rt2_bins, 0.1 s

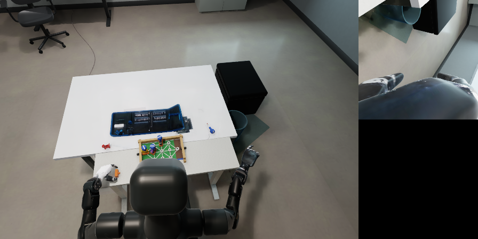R 428 -549 128, 71 -39 -59, 59 -13 80, 47, tips -34 81 169, -36 147 180, -33 94 115, -52 94 112, -70 99 108. L 333 330 19, 6 -50 -86, 99 13 0, 66, tips 3 79 166, 5 162 179, 14 99 111, 32 102 111, 50 107 111. Camera -87 -48 1237, 57 -3 -82, -3 -100 2

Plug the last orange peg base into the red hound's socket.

0 128 128 128 128 128 128 101 128 128 128 128 128 128 128 128 128 128 128 128 128 128 128 128 128 128 128 128 129 149 128 129 128 128 123 128 128 128 128 128 128 128 128 128 128
